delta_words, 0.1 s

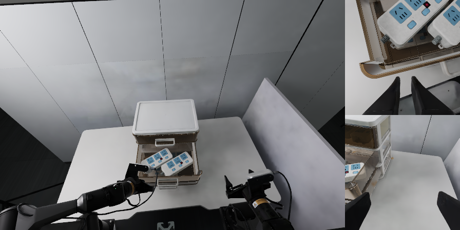R 254 654 249, -13 46 88, 98 -9 19, 100. L -164 750 258, 18 87 45, 98 -10 -20, 16. Camera 920, -2 74 67, 100 3 0

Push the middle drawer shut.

R right 0 tipaway 0 L right 3 up 5 away 42 tipaway 8 cw 2 tipleft 5 close 1
